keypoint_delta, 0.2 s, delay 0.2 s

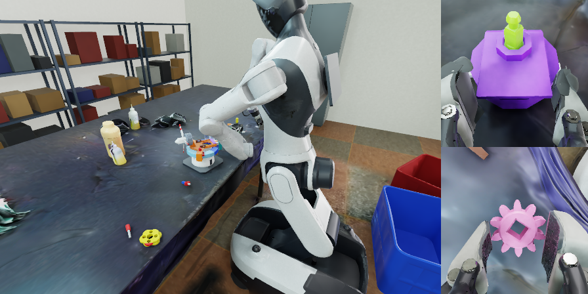R 299 628 1466, 47 88 6, 11 1 -99, 46. L 110 640 1273, -4 25 97, 100 0 4, 65. Camera 684, 0 47 88, 100 0 0

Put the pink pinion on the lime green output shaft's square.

R480459492494508429472508520 L500500500459500499541500502
